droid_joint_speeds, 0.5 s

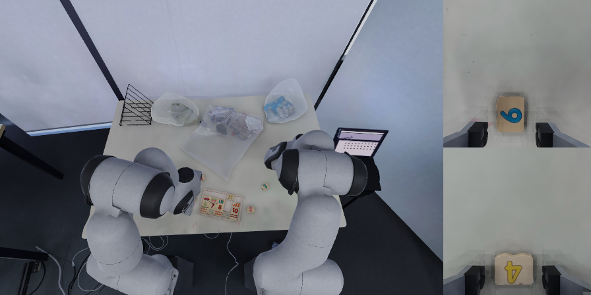R joints -5 31 -6 -134 12 165 -117, 490 -358 21, 0 0 -100, 62 78 0, 50. L joints -18 19 -2 -161 10 180 -64, 325 114 30, 0 -1 -100, 98 -20 0, 41. Camera -12 -31 1158, 48 1 -88, 2 -100 -1

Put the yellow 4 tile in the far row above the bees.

[-0.01, 0.00, 0.00, 0.00, 0.00, 0.01, 0.00, 0.36, 0.14, -0.29, -0.21, -0.05, -0.23, -0.24, 0.16, 0.48]
